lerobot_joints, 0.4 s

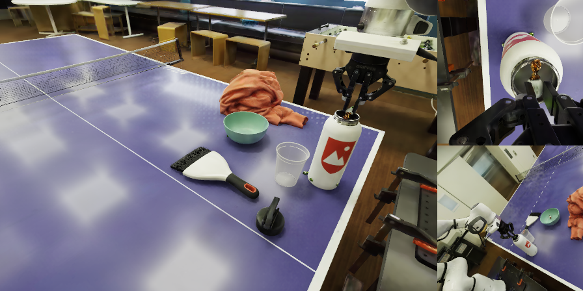R joints -26 -19 21 -156 8 138 78, 384 -43 251, 0 0 -100, 100 -3 0, 17. Camera 328 588 506, 48 -65 -58, -79 -61 2
{"j1.pos": -26.2, "j2.pos": -18.5, "j3.pos": 20.8, "j4.pos": -156.2, "j5.pos": 7.7, "j6.pos": 137.9, "j7.pos": 77.9, "grip.pos": 19}

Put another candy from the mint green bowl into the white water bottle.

{"j1.pos": -26.2, "j2.pos": -19.0, "j3.pos": 20.9, "j4.pos": -156.3, "j5.pos": 7.7, "j6.pos": 137.9, "j7.pos": 78.0, "grip.pos": 0}
